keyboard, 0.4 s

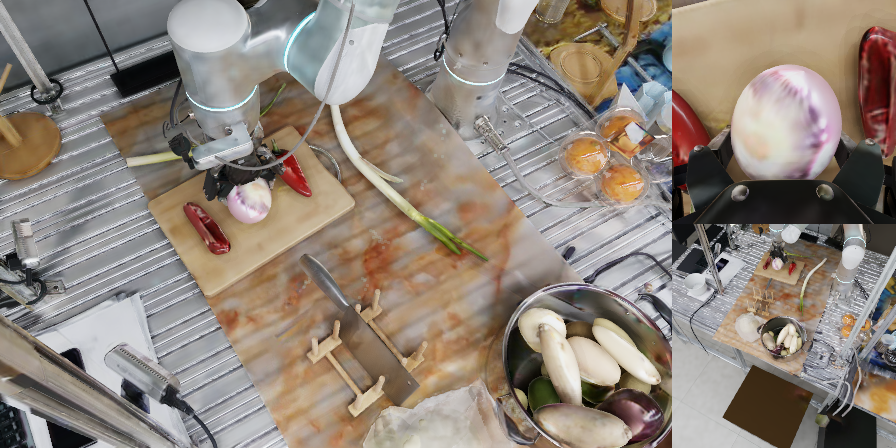R -143 931 536, 0 100 0, -91 0 -41, 81. Camera 990, 2 89 45, 100 -2 0

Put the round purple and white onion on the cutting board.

> x40
